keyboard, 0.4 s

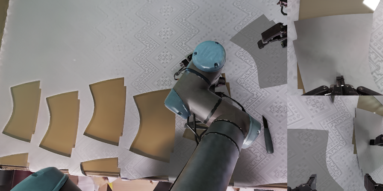R 271 678 291, -40 91 -5, -91 -41 -12, 87. L 73 785 190, 5 100 0, -100 5 3, 0. Camera 806, -20 96 20, 98 21 0

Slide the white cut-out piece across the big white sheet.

L> a1 f1 x1
